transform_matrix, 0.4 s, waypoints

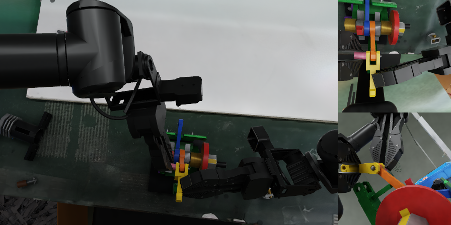R 184 -29 185, -20 97 15, -58 0 -82, 14. L 229 18 167, -56 -28 -78, -82 3 57, 14. Camera 203 9 893, 18 2 -98, 9 -100 0
right matrix: 0.792 -0.576 -0.203 0.184 0.250 0.002 0.968 -0.029 -0.557 -0.818 0.145 0.185; gripper: 0.014
left matrix: 0.140 -0.819 -0.556 0.229 -0.959 0.028 -0.283 0.018 0.247 0.573 -0.781 0.167; gripper: 0.014

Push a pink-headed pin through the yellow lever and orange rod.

right matrix: 0.793 -0.575 -0.203 0.185 0.250 0.004 0.968 -0.029 -0.556 -0.818 0.147 0.186; gripper: 0.000
left matrix: 0.140 -0.818 -0.557 0.228 -0.960 0.026 -0.279 0.018 0.243 0.574 -0.782 0.167; gripper: 0.029
